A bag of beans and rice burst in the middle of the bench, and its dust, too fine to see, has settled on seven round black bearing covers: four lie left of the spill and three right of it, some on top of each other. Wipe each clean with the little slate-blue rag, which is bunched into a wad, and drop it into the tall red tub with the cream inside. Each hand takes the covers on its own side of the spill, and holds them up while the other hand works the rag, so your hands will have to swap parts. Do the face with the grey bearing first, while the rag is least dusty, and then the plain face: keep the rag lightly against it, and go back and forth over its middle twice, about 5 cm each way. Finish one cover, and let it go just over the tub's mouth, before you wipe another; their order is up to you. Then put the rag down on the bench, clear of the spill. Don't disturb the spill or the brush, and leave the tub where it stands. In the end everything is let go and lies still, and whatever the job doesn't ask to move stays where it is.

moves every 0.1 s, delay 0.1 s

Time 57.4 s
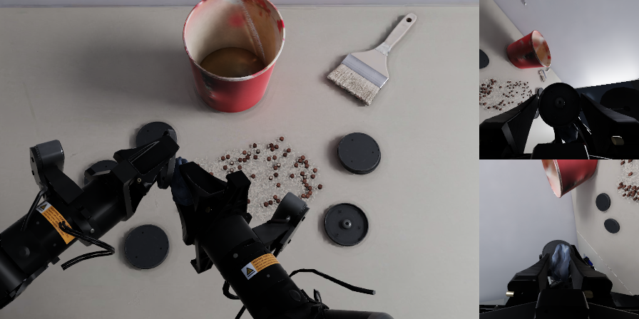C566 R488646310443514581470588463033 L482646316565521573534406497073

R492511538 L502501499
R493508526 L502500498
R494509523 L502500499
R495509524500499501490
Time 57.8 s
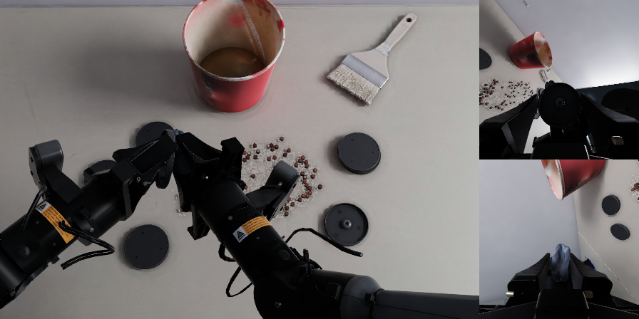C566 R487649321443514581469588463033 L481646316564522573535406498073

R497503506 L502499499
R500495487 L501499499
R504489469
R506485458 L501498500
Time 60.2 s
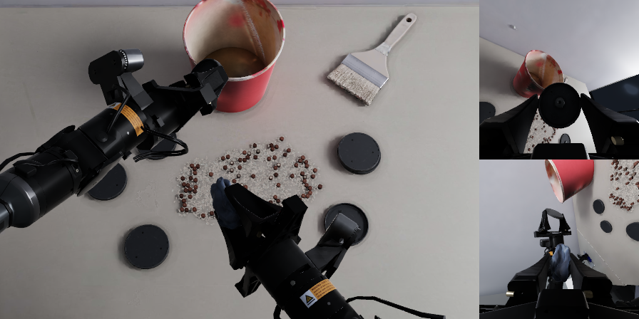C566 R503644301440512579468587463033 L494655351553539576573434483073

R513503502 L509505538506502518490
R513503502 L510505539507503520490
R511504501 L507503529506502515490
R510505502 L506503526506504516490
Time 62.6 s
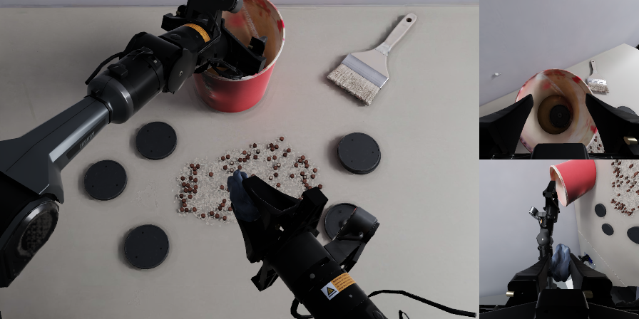C566 R507642303441513580468587463033 L503666378541556572587500450093

L496497501
L497497501
L499498501
L500498500
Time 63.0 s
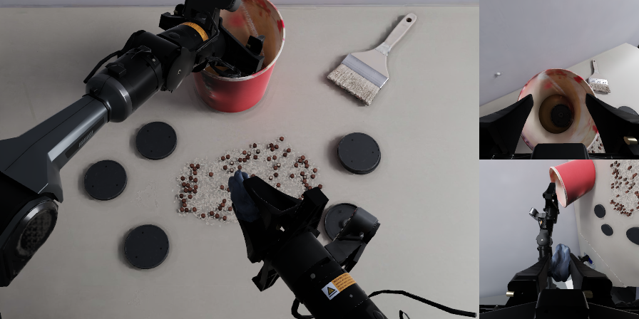C566 R508642303442513580468587463033 L502666379540557572587500451093

L500498500
hold
hold
L490498489499499500500
L480498478497498500500
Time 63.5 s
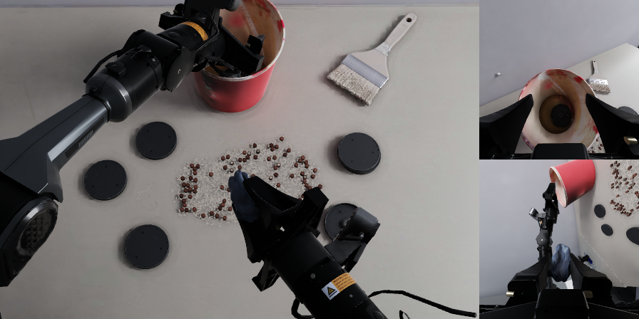C566 R508642303442513580468587463033 L502665378540557572587500451093

L472499470496498500500
R499500500 L477500477497498500500
L478504477498498500500
L476507474498497500500
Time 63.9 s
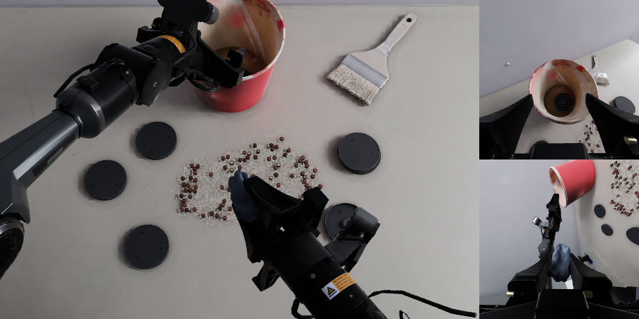C566 R508642303442513580468587463033 L493665370538560570588500453093

R499500501 L472510470497496500500
L479507478498497499500
R498500500 L478511481498496499500
R497500500 L475515481499496500500
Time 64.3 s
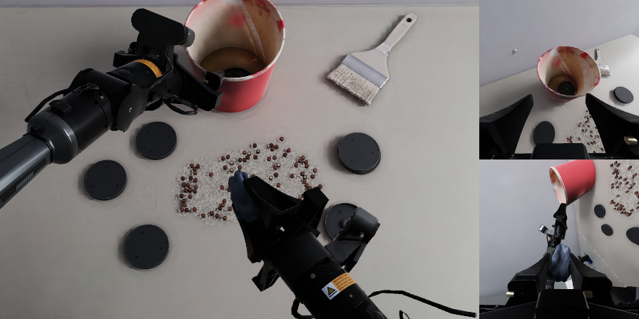C566 R508642303442513580468587463033 L486667362535563569590498456093

R497500500 L471520478498495500500
R498500501 L478516484499496500500
R497500501 L478517484499496500500
R497500501 L476519483499496500500
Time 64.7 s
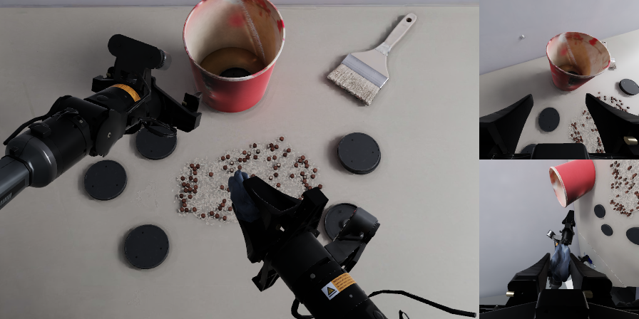C566 R507643303442513580469587463033 L477673355531565569592498461093

R496500500 L472523480498495501500
R497498500 L479518485499497501500
R498498500 L479518485499496501500
R498498501 L477520484500496501500
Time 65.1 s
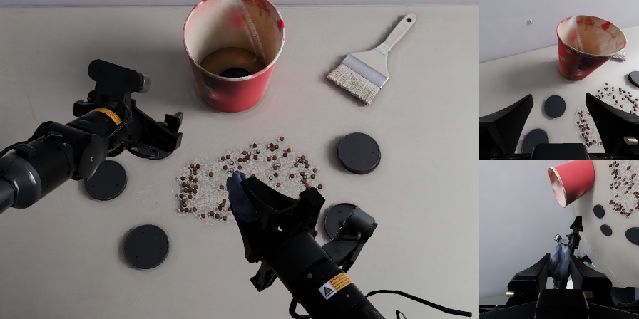C566 R507643303442514580469587463033 L470679349527568568594498465093

R498499501 L475522483499495501500
R498499500 L473524481499495501500
R498499500 L472524480499494501500
R498498500 L477520483500495500500
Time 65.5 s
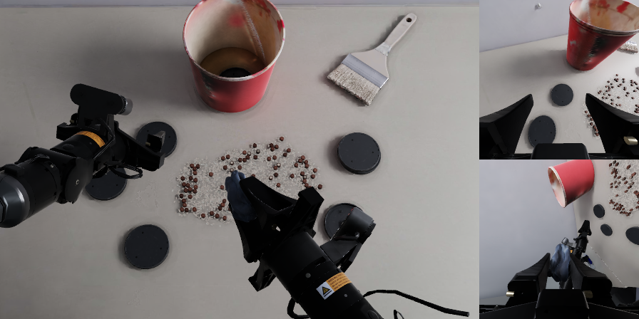C566 R506643303442514580468587463033 L460687343522570568596499471093

R498498500 L479518485500496500500
R498499500 L480516487500496500500
R498499500 L482515488500496501500
R498499500 L487512490
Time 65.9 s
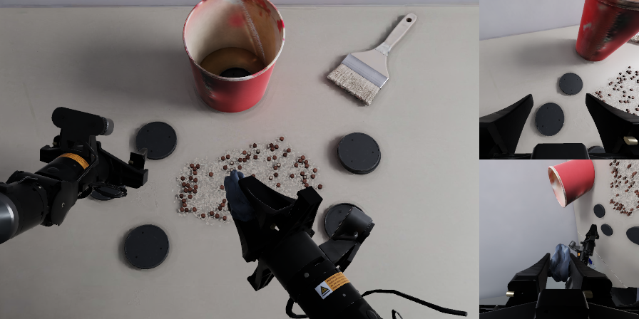C566 R506643303442514580468587463033 L454692339519570569597499475093

R498499500 L489510492
L490510492500498500500
L491510492
L492510492499498501500
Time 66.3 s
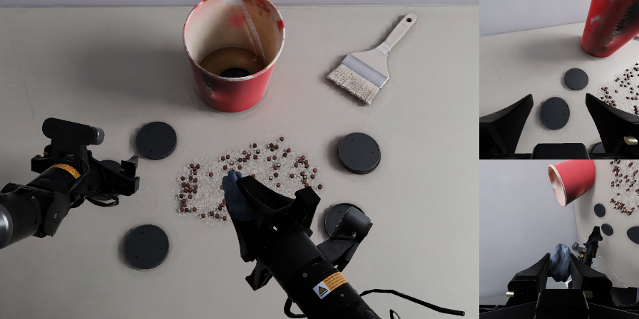C566 R506643303442513580468587463033 L450694336516570570597499478093

L493510493
L493510493
L492511493499498501500
R499500499 L493511493
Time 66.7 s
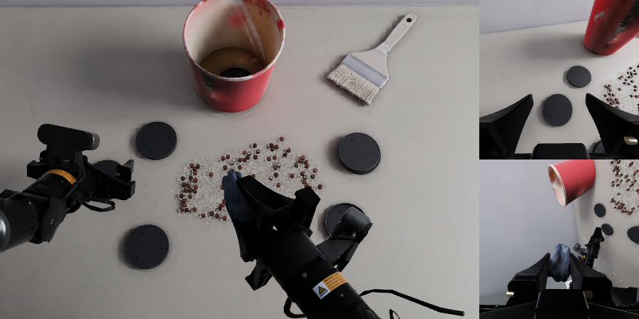C566 R506643303442513580468587463033 L448695335515570570598500479093

L495509494
L497507496
L498507497
L498507497
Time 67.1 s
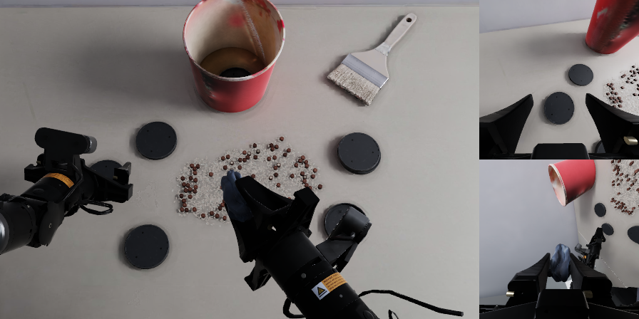C566 R505643303442513580468587463033 L447696334515570570598500479093

L498506496
L499505497
L499503498
hold
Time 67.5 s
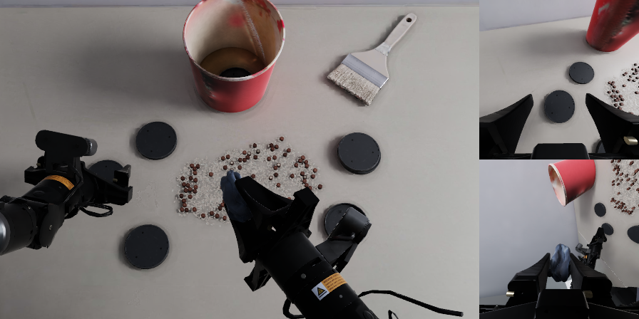C566 R505643303442513580468587463033 L447697334514570570598501479093

hold
hold
L500514500
L501528501
L501531501
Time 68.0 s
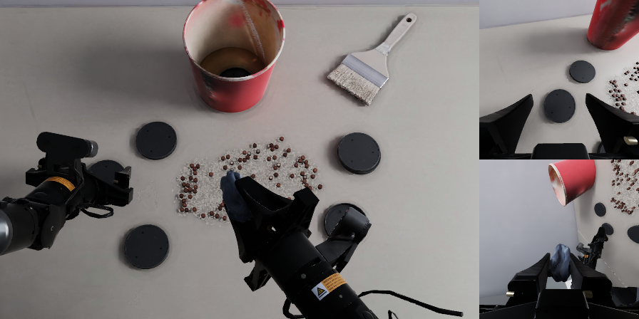C566 R505643303442513580468587463033 L447700333514571569598500480093

L501527501
L501517502
L501511502
L501505501
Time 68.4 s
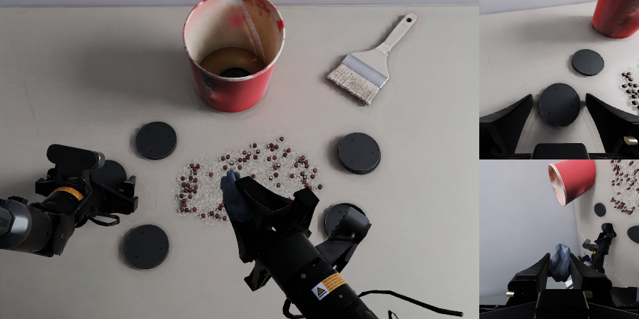C566 R505643303442513580468587463033 L447709334514571569598500480093

hold
hold
hold
hold
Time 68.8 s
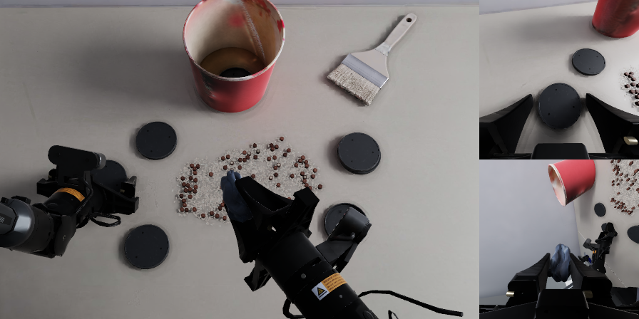C566 R505643303442513580468587463033 L447710334514571570598500480093

hold
L500500500500500500460
L500500500500500500460
L500500500500500500460
L500500500500500500460
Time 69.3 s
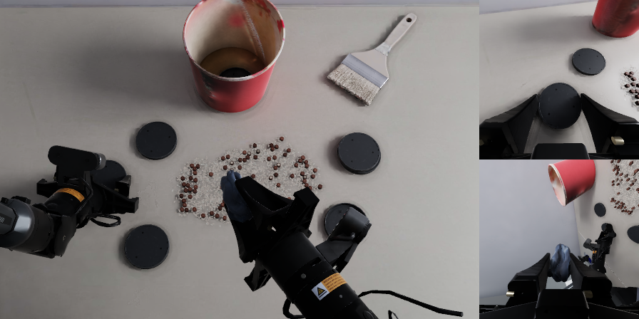C566 R505643303442513580468587463033 L447710334514571569598500480073

L500500500500500500460
L500500500500500500460
R499500501 L500492500
R497500501 L500485500
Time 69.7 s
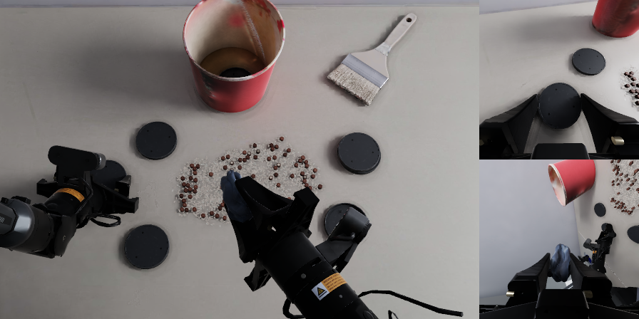C566 R505643303442513580468587463033 L447710334514571569598500480073

R496499501 L500471500
R495499501 L500460500
R497499501 L500469501
R497500501 L505468499502498495490
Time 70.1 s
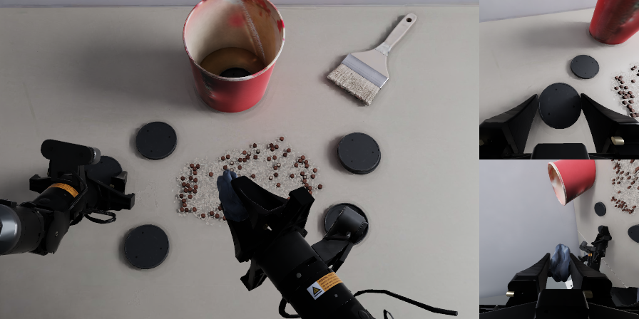C566 R504643303442513580468587463033 L446702333514571569598500480073

R496500501 L510464497503497491490
R494500500 L516459494505495485490
R494499500 L521460489505495482490
R495499500 L525462486505496479490
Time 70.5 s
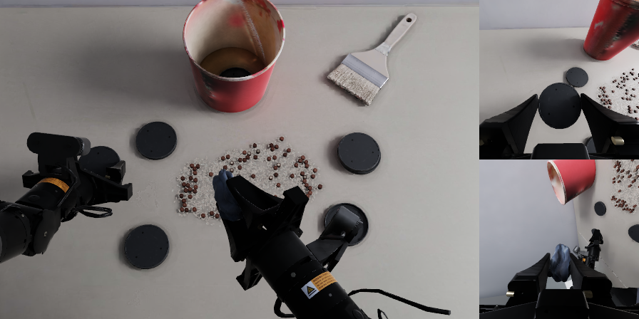C566 R503643303442513580469588463033 L449691332517567573598491485073

R495500500500500502490 L527464484505496477490
R495500500 L528465484504497476490
R494500499 L529465485504498475490
R494499498 L529464486504499475490
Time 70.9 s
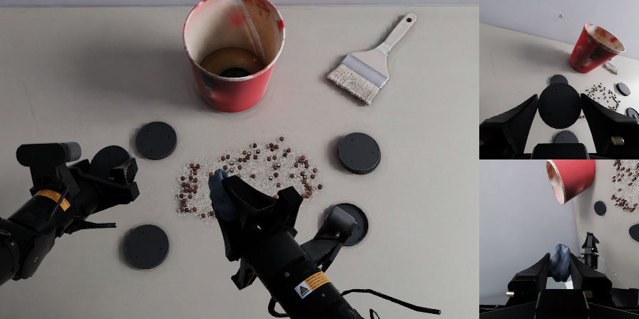C566 R501644303442513581468587463033 L458680326530556577593464491073

R494499498 L530463486504500474490
R495500498 L530461487503501474490
R495500498 L530460488502502474490
R494500498 L529460489500503474490
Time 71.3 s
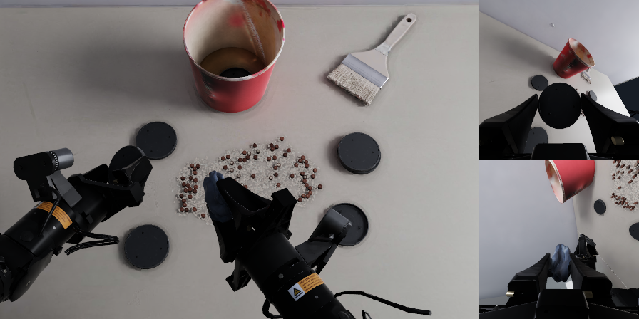C566 R500644303442513581468587463033 L465671322541547578582443491073

R494500498 L529459489499503474490
R494500499 L528458490499503474490
R494500499 L527455491499503473490
R493500500500499500490 L524456493498503474490
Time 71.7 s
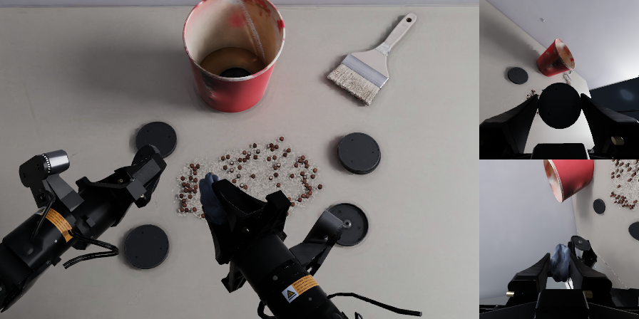C566 R498645303443513581468587463033 L473662318553537576563423494073

R492499501 L523457493497503475490
R490499503 L520462494498504480490
R489501505 L517465495498503483490
R487501508 L511474497500503489490
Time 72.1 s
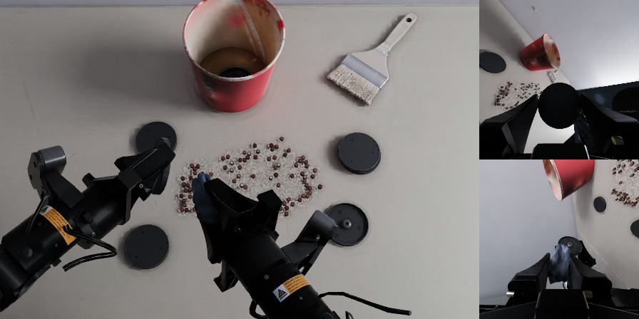C566 R495645303442513581468587463033 L480651316562527573540408499073

R487501510 L507480498502502493490
R489501509 L504485499503501497490
R490501507 L503486500504501498490
R491500506 L502487500504501498490
